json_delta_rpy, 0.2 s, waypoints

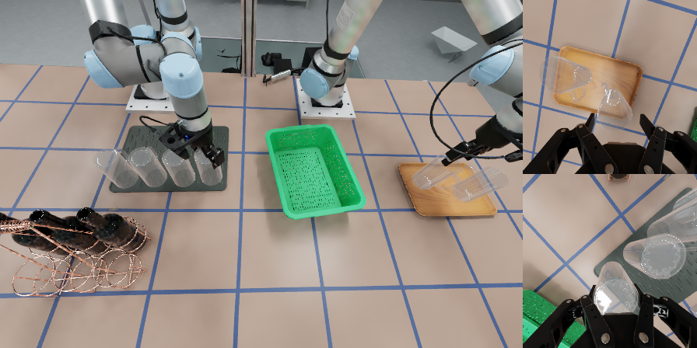R 431 -110 123, 0 0 -100, -62 -78 0, 72. L 442 679 158, 0 0 -100, 25 -97 0, 87. Camera 819 22 710, -50 6 -86, 2 100 6

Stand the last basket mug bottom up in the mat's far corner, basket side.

{"right": {"position": {"x": 0.1, "y": -0.1, "z": -5.4}, "rotation": {"roll": 0.3, "pitch": 0.1, "yaw": 0.0}, "grip": 0.36}, "left": {"position": {"x": -3.3, "y": 1.6, "z": -27.1}, "rotation": {"roll": 0.1, "pitch": -0.2, "yaw": -0.1}, "grip": 1.00}}
